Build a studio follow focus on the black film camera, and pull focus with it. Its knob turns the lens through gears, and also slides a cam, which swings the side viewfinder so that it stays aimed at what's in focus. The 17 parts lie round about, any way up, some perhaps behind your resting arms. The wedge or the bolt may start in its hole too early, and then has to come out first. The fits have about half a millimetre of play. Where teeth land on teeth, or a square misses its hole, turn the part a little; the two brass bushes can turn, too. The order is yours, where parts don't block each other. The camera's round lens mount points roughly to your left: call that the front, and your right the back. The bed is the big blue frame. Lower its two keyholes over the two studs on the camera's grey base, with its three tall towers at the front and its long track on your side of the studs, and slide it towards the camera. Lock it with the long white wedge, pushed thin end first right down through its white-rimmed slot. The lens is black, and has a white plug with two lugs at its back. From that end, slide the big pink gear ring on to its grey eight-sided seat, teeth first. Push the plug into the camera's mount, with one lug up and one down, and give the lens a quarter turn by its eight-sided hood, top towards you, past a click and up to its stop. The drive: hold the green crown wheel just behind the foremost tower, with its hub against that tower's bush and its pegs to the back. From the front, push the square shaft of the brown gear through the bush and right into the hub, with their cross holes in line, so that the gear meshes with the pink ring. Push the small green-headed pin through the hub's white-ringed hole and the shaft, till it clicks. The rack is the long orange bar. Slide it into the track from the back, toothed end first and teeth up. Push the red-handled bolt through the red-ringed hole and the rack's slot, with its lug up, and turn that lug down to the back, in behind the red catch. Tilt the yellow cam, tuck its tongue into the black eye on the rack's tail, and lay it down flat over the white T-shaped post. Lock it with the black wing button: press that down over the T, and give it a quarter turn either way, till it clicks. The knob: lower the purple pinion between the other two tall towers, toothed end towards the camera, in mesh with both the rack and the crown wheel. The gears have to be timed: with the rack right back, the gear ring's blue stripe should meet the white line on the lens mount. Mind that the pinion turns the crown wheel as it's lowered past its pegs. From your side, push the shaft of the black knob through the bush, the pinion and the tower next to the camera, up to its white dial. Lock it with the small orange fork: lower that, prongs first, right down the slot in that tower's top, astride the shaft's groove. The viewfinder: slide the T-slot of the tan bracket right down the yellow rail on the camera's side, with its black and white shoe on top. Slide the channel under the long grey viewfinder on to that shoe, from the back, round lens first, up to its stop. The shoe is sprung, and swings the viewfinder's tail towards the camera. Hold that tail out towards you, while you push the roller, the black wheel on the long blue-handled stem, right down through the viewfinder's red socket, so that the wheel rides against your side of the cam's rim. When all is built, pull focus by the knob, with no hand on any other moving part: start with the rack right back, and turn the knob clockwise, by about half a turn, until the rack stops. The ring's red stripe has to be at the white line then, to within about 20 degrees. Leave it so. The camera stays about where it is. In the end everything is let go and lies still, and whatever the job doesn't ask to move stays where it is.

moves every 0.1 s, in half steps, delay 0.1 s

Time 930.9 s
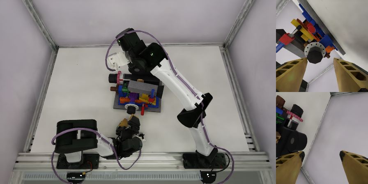C561 R489659391478560577461423550082 L488722343513518597437578494062

L508484502502498484500
L507492500502500492500
L506496501
hold
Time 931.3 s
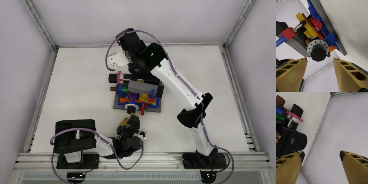C561 R489659391478560577461423550082 L488719343513515598445583494062

hold
L500504500
L500506500
L500506500
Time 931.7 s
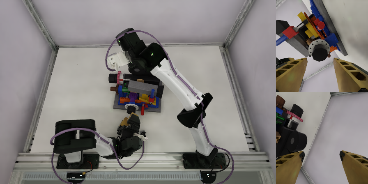C561 R489659391478560577461423550082 L488719343513515598446584495062

L500506500
L500506500
L500506500
L500506500
L500504500
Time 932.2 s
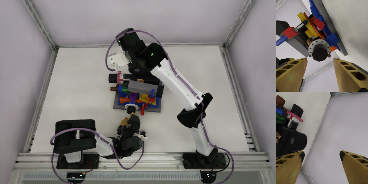C561 R489659391478560577461423550082 L488719343513515598445584495062

L500504500
L500504500
L500504500
L500504500
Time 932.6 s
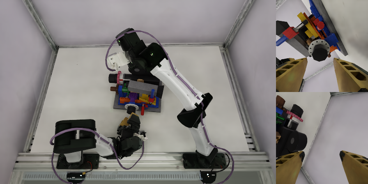C561 R489659391478560577461423550082 L488719343513515598445583495062

L500504500
hold
hold
hold
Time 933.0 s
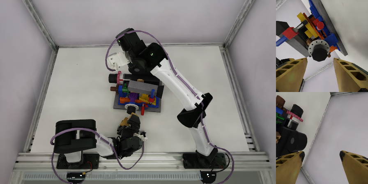C561 R489659391478560577461423550082 L488719343513515598445583495062

hold
hold
hold
hold
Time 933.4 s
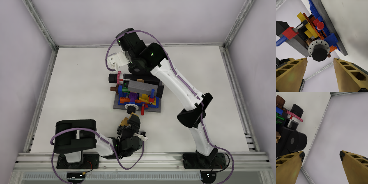C561 R489659391478560577461423550082 L488719343513515598445583495062

done
